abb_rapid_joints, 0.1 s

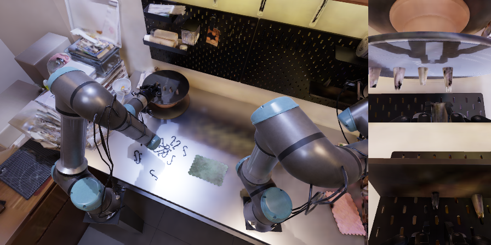R joints 24 -97 116 -153 -53 -31, 489 -738 390, 77 -26 -58, 32 95 0, 22. L joints 55 -60 131 -233 -75 -5, 620 177 195, 90 -31 -29, 33 94 0, 18. Camera -192 -24 1038, 56 3 -83, 6 -100 0
T_ROB_R: MoveAbsJ [24.2,-97.0,115.7,-152.8,-53.4,-31.3], vmax, fine, tool0;
T_ROB_R: g_MoveTo 22.0;
T_ROB_L: MoveAbsJ [55.2,-60.2,131.1,-233.1,-75.1,-4.9], vmax, fine, tool0;
T_ROB_L: g_MoveTo 18.3;

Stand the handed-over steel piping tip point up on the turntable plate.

T_ROB_R: MoveAbsJ [24.6,-96.3,115.6,-153.7,-53.7,-31.0], vmax, fine, tool0;
T_ROB_R: g_MoveTo 22.6;
T_ROB_L: MoveAbsJ [55.2,-59.3,131.1,-234.0,-75.1,-4.9], vmax, fine, tool0;
T_ROB_L: g_MoveTo 0.0;
